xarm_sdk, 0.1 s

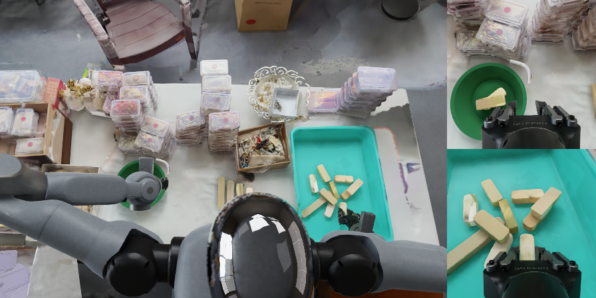R 217 -453 23, 57 -7 -82, -14 -99 -1, 29. L 292 268 171, 34 0 -94, 0 -100 -1, 35. Camera -19 49 1329, 35 -1 -94, 0 -100 1
right.set_servo_cartesian([216.7, -453.3, 23.0, -179.6, -35.0, -8.1])
right.set_gripper_position(243)
left.set_servo_cartesian([291.5, 268.4, 171.0, -179.7, -19.7, -0.3])
left.set_gripper_position(290)

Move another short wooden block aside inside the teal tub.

right.set_servo_cartesian([217.6, -454.6, 22.9, -179.6, -35.0, -8.0])
right.set_gripper_position(348)
left.set_servo_cartesian([291.6, 268.5, 171.0, -179.7, -19.7, -0.3])
left.set_gripper_position(281)
